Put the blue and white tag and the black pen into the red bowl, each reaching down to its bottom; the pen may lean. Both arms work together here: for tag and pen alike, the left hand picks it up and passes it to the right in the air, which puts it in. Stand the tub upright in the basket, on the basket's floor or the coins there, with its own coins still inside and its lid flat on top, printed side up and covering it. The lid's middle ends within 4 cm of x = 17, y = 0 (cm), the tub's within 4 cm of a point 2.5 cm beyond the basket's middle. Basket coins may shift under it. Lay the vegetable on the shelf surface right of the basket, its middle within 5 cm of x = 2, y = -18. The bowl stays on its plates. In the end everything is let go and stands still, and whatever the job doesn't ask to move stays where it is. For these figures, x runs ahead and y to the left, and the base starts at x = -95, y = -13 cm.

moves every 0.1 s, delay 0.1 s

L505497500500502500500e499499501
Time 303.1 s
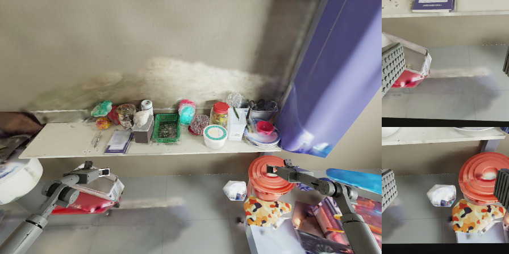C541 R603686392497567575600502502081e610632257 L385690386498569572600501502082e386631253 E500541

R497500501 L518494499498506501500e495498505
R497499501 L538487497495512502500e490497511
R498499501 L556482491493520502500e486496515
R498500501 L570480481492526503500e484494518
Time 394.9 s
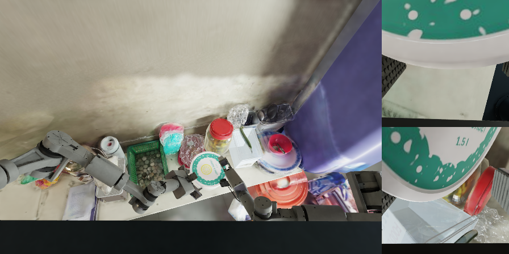C554 R535691337482556581455422544079e619621274 L505706323538585537552514416081e409605311 E500554

R489497499 L496497496
R489498499499497501500 L496497496500498500500
R485497499499495501500 L493496495501496500500
R484496499500495502500 L493496494500495500500
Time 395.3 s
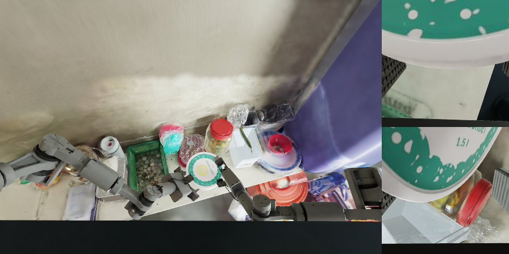C554 R531691337477556579452422541079e619620277 L501705321536584539557514419081e406607309 E500554

R483497499500495502500 L493497494500495500500
R486497499499496502500 L495497495500496499500
R486497499499495502500 L495498494500496499500
R484497499500494502500 L493497495500495500500
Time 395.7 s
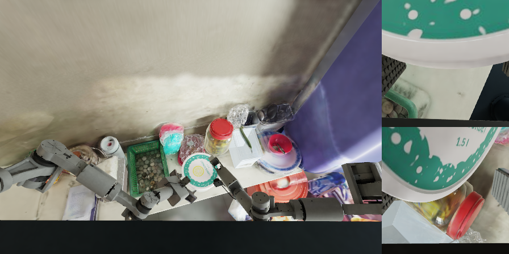C554 R526690338471556577450422538079e618619280 L497704319533585542563513423081e405609307 E500554

R484497499500494502500 L493497495500495500500
R484497499499494501500 L493497495500495499500
R485497499499495501500 L494497495500495499500
R484497499499495502500 L494497496500495500500
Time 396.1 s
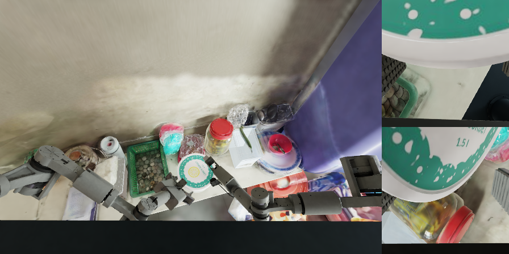C554 R520689338464556574446422533079e618618284 L493704317530585544569513429081e403611303 E500554

R484498498499495502500 L494498495500495500500
R484498499500495502500 L494498495501495500500
R483498498499494502500 L493498495500495500500
R485498498499495501500 L495497496500495499500
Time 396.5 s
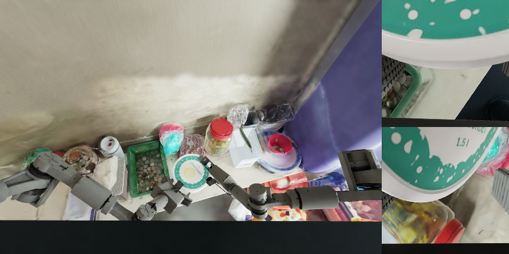C554 R514689338458556571444422528079e617616288 L489704315525585547575514436081e403613300 E500554

R486498499499495501500 L495497497501495499500
R484498498499494502500 L494498497500495500500
R483498499499495502500 L493499497500495500500
R483498499499495501500 L494498497500495500500
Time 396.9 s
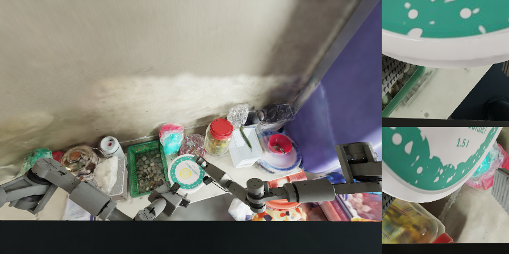C554 R508689339452556567442422523079e616614292 L486703313521585549581514442081e402615297 E500554

R487498498499496501500 L496498498500497500500
R487498499499496502500 L496498499500497499500
R484498500499495502500 L494498500501496500500
R484498500499495501500 L493499500501495500500
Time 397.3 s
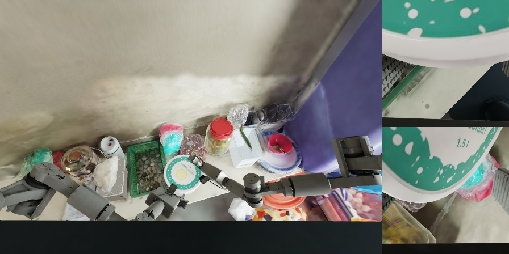C554 R503689339447557563440422519079e614613296 L483703312517585550585513449081e401617294 E500554

R484498500499495501500 L493499500500495500500
R486498500499496502500 L495498500500497500500
R487498501499496502500 L496498501500497500500
R485498502499496501500 L494499502500497500500
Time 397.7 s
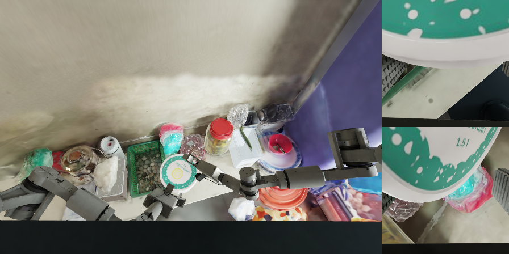C554 R497689341442556559439422514079e611610301 L479703312513585552589513456081e400618292 E500554

R484498502499496501500 L494498503501496500500
R484498502499495501500 L493498504501496500500
R485498502499495501500 L494499503500497500500
R485498503499496501500 L494499504500497500500
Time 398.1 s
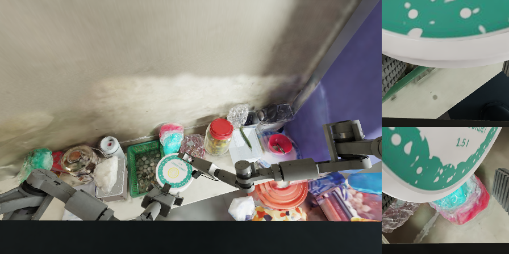C554 R492689343438557555438422510079e607607305 L476703313510584553592513462081e399618291 E500554

R485498503499496501500 L494498505501497500500
R484498503499496502500 L493498505501497500500
R485498504499496502500 L493499505500496500500e500498503
R485498503499496501500 L493499505500496501500e501498504
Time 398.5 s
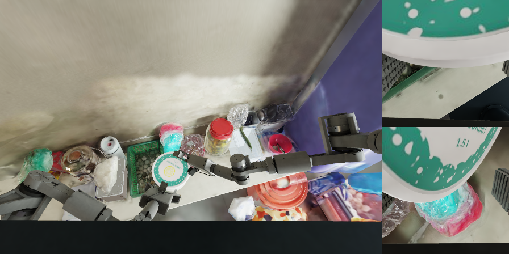C554 R485689345434556550437422505079e603604310 L472703314506584553594513469081e398619290 E500554

R490498501 L497498504
R490498501499497501500 L497498505501499500500
R487499503498496501500 L495499506500498500500
R486499504499496501500 L494499506500497500500
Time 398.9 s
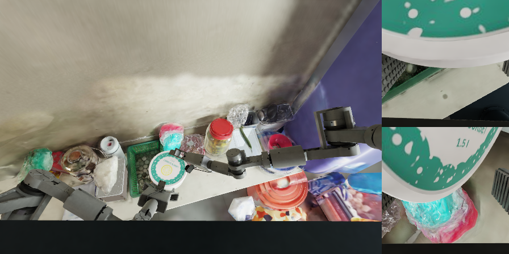C554 R482689347432557547437422502079e600602312 L470703316504584554595513473081e398618290 E500554

R487498503499497501500 L495498506501497500500
R489498502499497501500 L496499505501498500500
R489498502499497501500 L496499505500498500500
R491499501 L497499505
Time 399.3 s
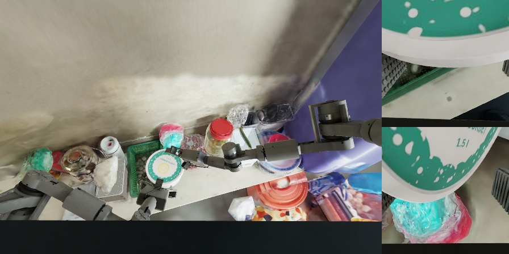C554 R478689350430556543437422499079e596599315 L467703317501584554597513478081e397618290 E500554

R492498501499498501500 L498498505501499500500
R492499500 L498499504501499501500
R492499500499498501500 L498499504500499501500
R493499500 L498498504
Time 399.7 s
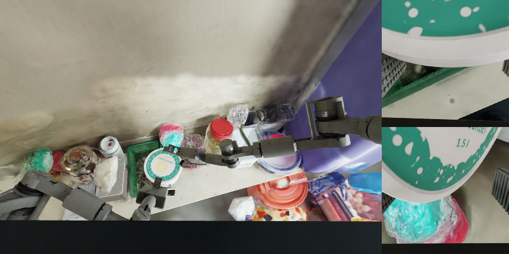C554 R475689351428556541437422497079e593598317 L465703319499584554597513481081e396618290 E500554

R493498501 L498498504500500500500
R493498499498499501500 L498499504500499500500
R494499499 L499499504e502497505
R494499499499499501500 L499499504501500500500e502497506
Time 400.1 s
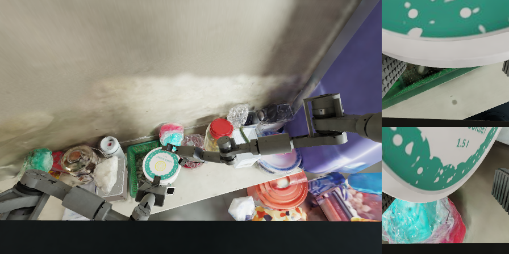C554 R473689353427557539437422496079e591597318 L464703320498585553598513483081e396618291 E500554

R494499499 L499498504
R494499499498499501500 L499498503500499500500
R494499499 L499499504
R494498499499499501500 L499499504
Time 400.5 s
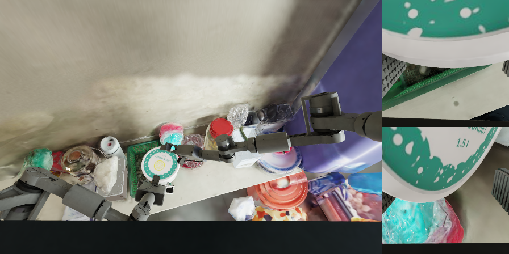C554 R472689353427556538437422495079e589596318 L463703321497585553598513485081e396618292 E500554

R494498499 L499498504501500501500
R494499499498499501500 L499498503
R494499499498498501500 L499499503500500500500
R495498499 L499499504
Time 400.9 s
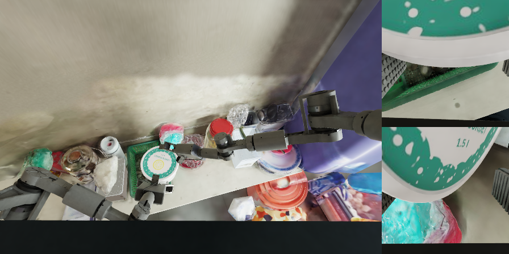C554 R470689354426556536438422493079e588595319 L462703321496584554598513487081e396618292 E500554

R496499498 L500499502
R497499497 L501498501
R498498496 L501498502
R498499496 L501499502
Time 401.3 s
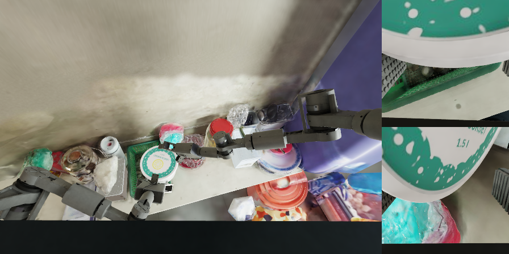C554 R470689355426556536438422493079e587594319 L462703322496584553598513487081e395617292 E500554

R498499497 L501499502
R498499497 L501498501
R497499497 L502498501
R497498497 L502498502
R498498497 L501498502
R498499497 L501499501
R498499496 L501499501
R497498496 L501498502
R497499497 L501498502
R498499497 L501499502
R498498497 L501499502 B503502506
R498498497 L502498501 B506503511
R497499497 L502498501 B508504515
R497499497 L501499502 B510504519
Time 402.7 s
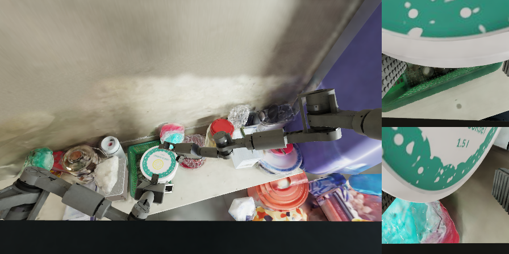C554 R468689355425556535438422492079e586594321 L461703322496584553599512488081e395617292 E500554

R498499497 L501499502 B510504520
R498499496 L501498501 B510504520
R497498496 L501498501 B510505520
R498498497 L501498502 B510505520
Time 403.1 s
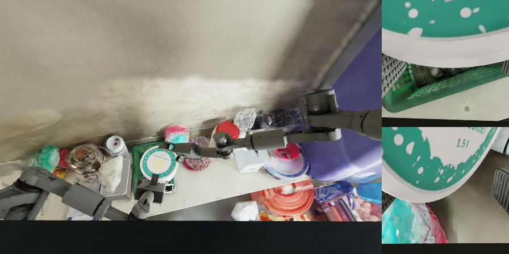C555 R471690352425556534438422492079e588595318 L463704318495584553599512489081e397619288 E500554

R498499497 L501499502 B510505520
R498499497 L501499501 B510505520
R498499497 L501498501 B509505520
R497499496 L502498501 B509505520
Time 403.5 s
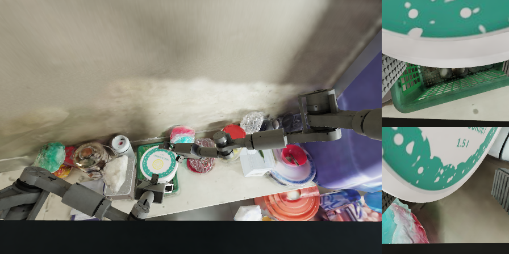C555 R468696348425556534438422491079e586601315 L461710315495584553599512489081e395624284 E500554

R497498496 L501499502 B509504520
R498499497 L501499502 B510504520
R498499497 L501498502 B507503514
R498499497 L501498501 B505502509
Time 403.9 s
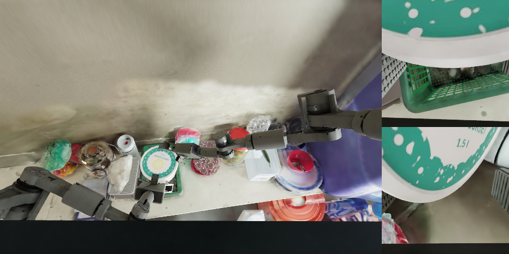C555 R471691352425556535438422492079e589596318 L464706319495584553599512489081e398620288 E500554

R497499497 L501499501
R497498496 L501499502
R498498497 L501498502
R498499497 L502498501
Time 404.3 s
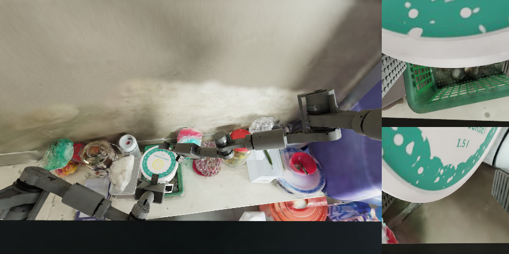C555 R472691352425556535438422492079e589597317 L464706319496584553599512488081e398620288 E500554

R498499497 L502499501
R498499497 L501499502
R497504499 L500503504
R496509502 L499508506
R496511501 L499511506
R496512499 L500512504
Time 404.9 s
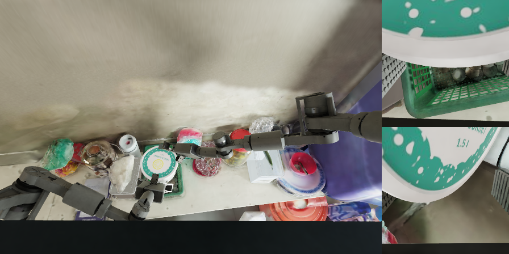C555 R471695353425556535438422492079e587599315 L464709320496584553599512488081e398620288 E500554

R496512498 L500512503
R497507497 L500506503
R498507497 L501506501
R498511497 L501510501
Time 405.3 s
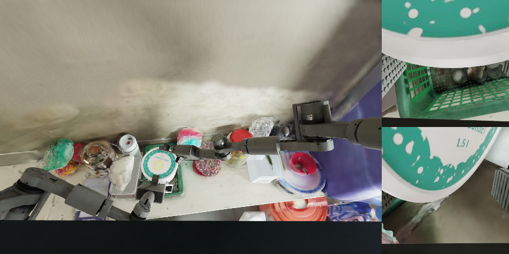C555 R471699354425557535438422492079e585602312 L464713320496585553599512488081e399620288 E500554

R498513496 L501512501
R497508497 L502508502
R498509497 L501508501
R498512497 L501511501
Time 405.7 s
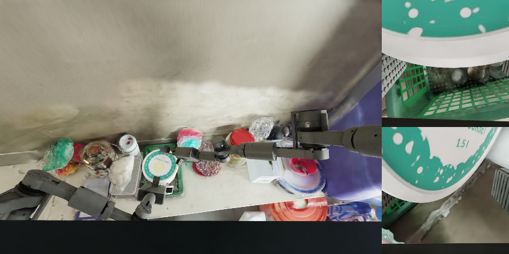C555 R471704354425557535438422492079e583606307 L464718320496585553599512488081e400621286 E500554

R497513497 L501512501
R497506497 L501506502
R498505497 L501505502
R498508497 L501508502
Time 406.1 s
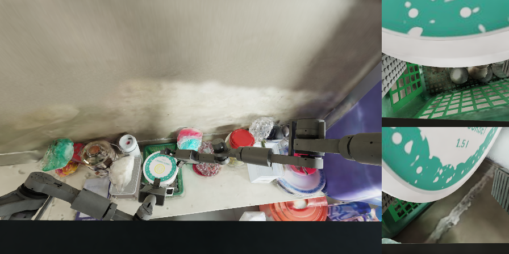C555 R471708353425557534437422492079e580609302 L464722320496585553598512488081e401621285 E500554

R498507497 L501506501e507499502
R497505497 L501504501e506498503
R497504497 L501503503
R498503497 L501502502
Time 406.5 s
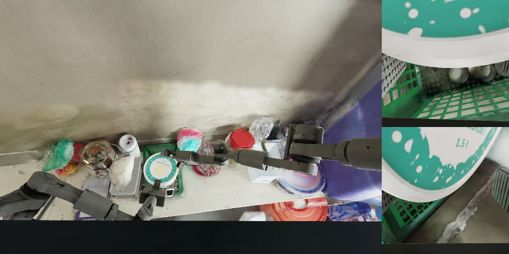C555 R471712353425557534437422492079e576610299 L464726320496585553598512488081e403621285 E500554

R501500503 L499500498
R504499508 L497499495
R505500509 L496499494
R507500511 L495500492
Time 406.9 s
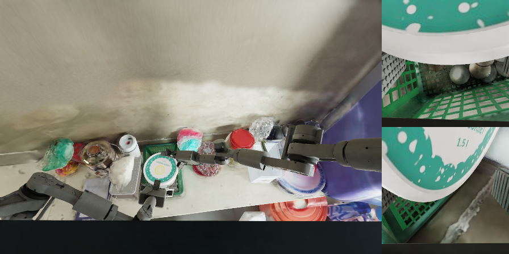C555 R471712353424556532439421495079e575610299 L464725320497584554598512487082e402622285 E500554

R509496505 L497500499
R510492498 L499500507
R509492493 L500499509
R511492495 L500499509
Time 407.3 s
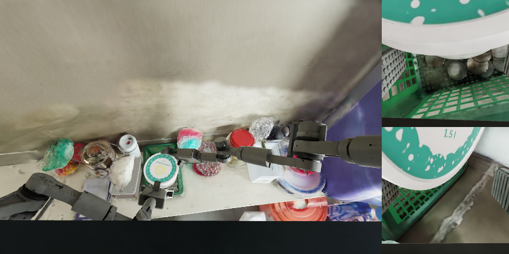C555 R473709354423555532440420494079e580609302 L464725319497584554598512486082e402622285 E500554

R512493495 L500500509
R511492495 L500499509
R511492495 L499499510
R511493496 L499499510
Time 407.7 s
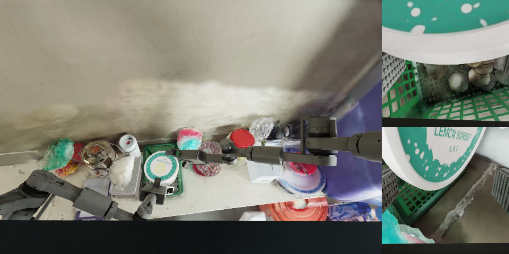C555 R478706351423556532440420494079e590609305 L464725323497584554598512486082e402621287 E500554

R508494497 L499499507
R508494497 L500500507e504496507
R510493496 L500500508e504496508
R512493496 L500498511
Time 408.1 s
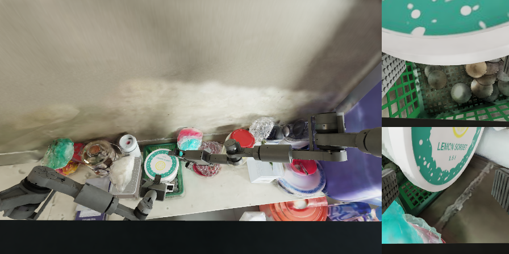C555 R482704349423556532440420494079e597607308 L464725326497584554598512486082e403620289 E500554

R508494497 L499499507
R508494497 L500499501
R510493496 L502499497
R511492496 L502499496
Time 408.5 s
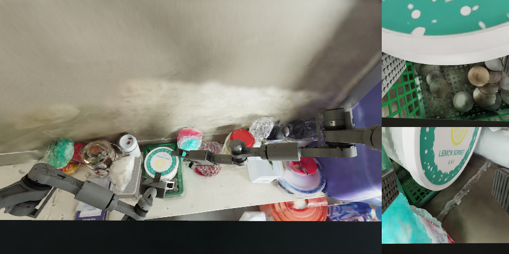C555 R486701347423556532440420494079e603605310 L464725328497584554598512486082e403619290 E500554

R508494497 L501499498
R507495497 L503496494
R508495497 L504493490
R508494497 L505493490
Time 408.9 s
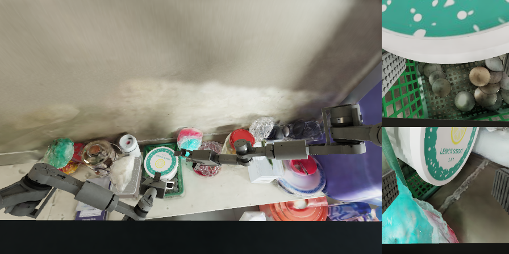C555 R489698346423556532440420494079e607603311 L464724328497584555598513486082e403619290 E500554

R506496498 L504495493
R504497499 L503492495
R503498499 L502489495
R502498498 L502489496
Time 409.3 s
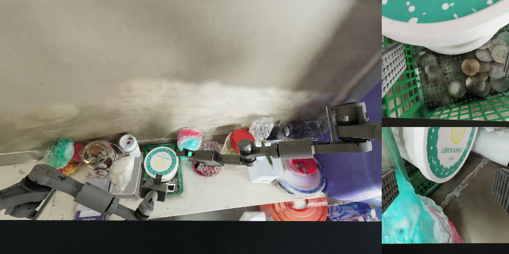C555 R492697345423556532440420494079e611602312 L466720324497584554598512487082e403619290 E500554

R502498499 L502490497
R502498499 L502491497
R502499499 L502493498
L501494498e503497505
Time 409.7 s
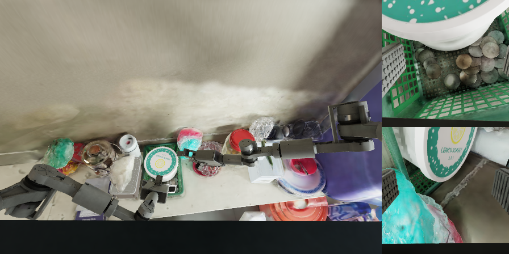C555 R492696345423556532440420494079e611602312 L467717322497584554598512486082e403619290 E500554

L500493499
L501493500
L500494499
L500495499
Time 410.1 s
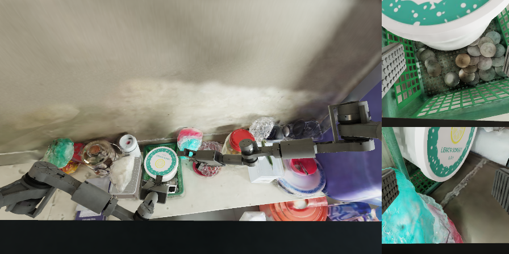C555 R492696345423556532440420494079e612602312 L467714321497584554598512486082e403618291 E500554

L500495500
L500495500
L500496499
L500496499
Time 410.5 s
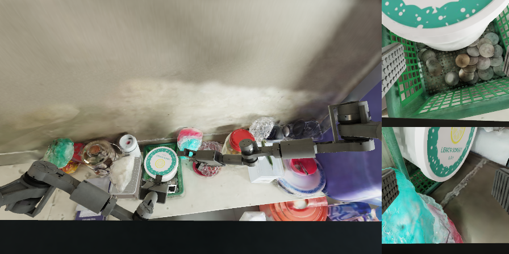C555 R492696345423556532440420494079e612602312 L467712321497584554598512486082e402618292 E500554

L501496500
L500496500
L500495500
L501495499
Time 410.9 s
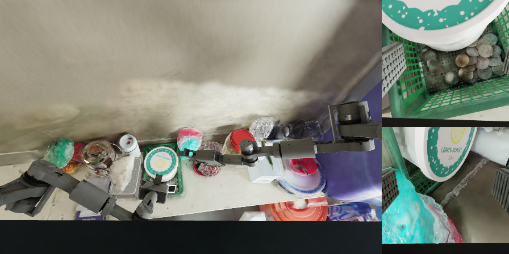C555 R492696345423556532440420494079e612602312 L467710320497584554598512486082e402618292 E500554

L500496499
L500496499
L500496500
L500498500
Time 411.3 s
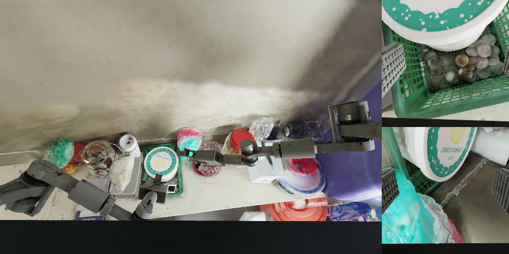C555 R492696345423556532440420494079e612602312 L467709320497584554598512486082e402618292 E500554

hold
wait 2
R500498501499502500500e500499501
R500494504497506501500e501499500
R502489506494512503500e504501498
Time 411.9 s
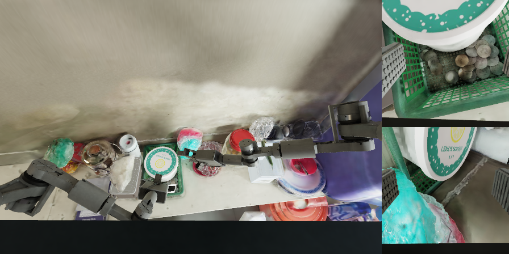C555 R493696345424556533440420498079e612602312 L467709320497584554598512486082e402618292 E500554

R505486507490518505500e507502497
R509485505486521505500e509502496
R515487500484523504500e511502495
R520489493482523503500e511502495
